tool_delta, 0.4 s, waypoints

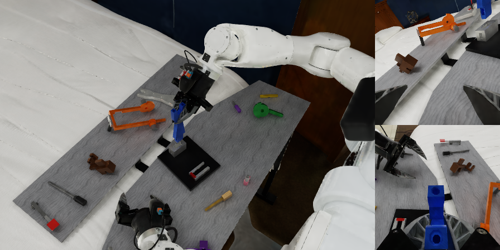R -28 725 606, -52 72 -47, -69 -3 72, 14. L -140 834 406, -33 38 87, 88 45 14, 81. Camera 1038, 0 78 63, 100 0 0

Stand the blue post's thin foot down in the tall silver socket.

R500501508500502506486
